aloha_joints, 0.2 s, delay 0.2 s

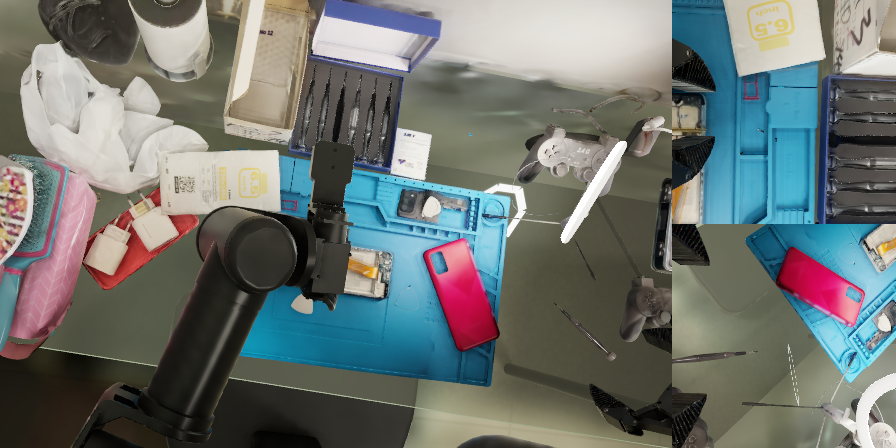R joints 70 -44 -29 -126 -8 21 38, 151 -384 120, 28 32 -90, 76 -66 0, 105. L joints 7 2 -16 -106 67 73 71, 271 72 46, 17 0 -98, 1 -100 0, 40. Camera 181 163 1001, 12 -14 -98, 13 -98 15
[0.120, 0.041, -0.279, -1.848, 1.171, 1.270, 1.233, 0.38, 1.228, -0.774, -0.513, -2.193, -0.136, 0.374, 0.655, 1.00]

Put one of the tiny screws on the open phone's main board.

[-0.152, 0.010, -0.277, -1.466, 1.441, 1.343, 1.414, 0.11, 1.228, -0.774, -0.513, -2.193, -0.136, 0.375, 0.655, 1.00]
